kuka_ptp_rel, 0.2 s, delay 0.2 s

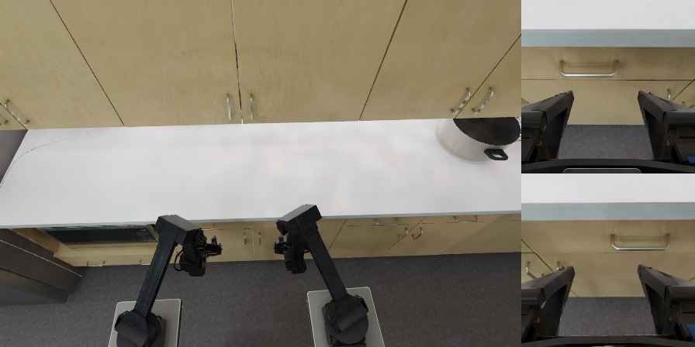R joints 28 55 48 25 -66 7, 355 -194 -14, 80 -2 -60, -2 -100 0, 67. L joints -31 55 43 -28 -62 -3, 369 164 -13, 81 -2 -59, -3 -100 -1, 68. Camera -86 -48 1179, 54 -3 -84, -7 -100 -1

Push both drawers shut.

END
